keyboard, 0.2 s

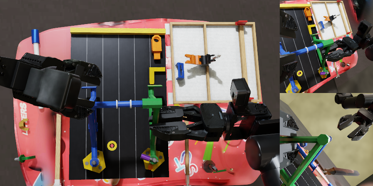R 94 726 30, -100 1 -2, -1 62 79, 14. L -48 607 86, 59 81 -3, -24 14 -96, 33. Camera 858, 8 99 14, 100 -8 0

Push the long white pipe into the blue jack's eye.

R> a3 f1 s1 x14 L> a13 r4 w7 i2 e3 j2
